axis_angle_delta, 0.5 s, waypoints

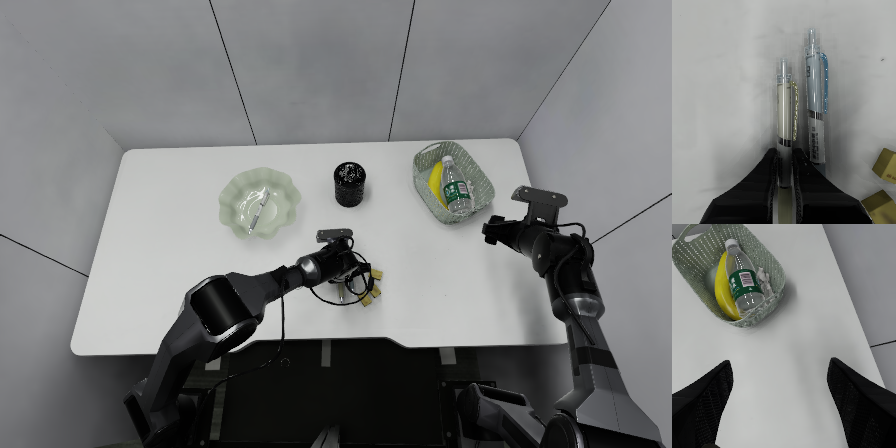R 319 -382 221, 55 -13 -82, -24 -97 -1, 73. L 301 -33 13, 17 0 -99, 5 -100 1, 10. Camera 17 -36 899, 43 1 -90, -2 -100 -2

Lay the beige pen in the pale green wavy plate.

right position: 0.0 0.0 0.0; gripper: 7.3
left position: 3.1 3.1 7.6; rotation: -0.16 -0.18 -0.97 4.6; gripper: 0.5
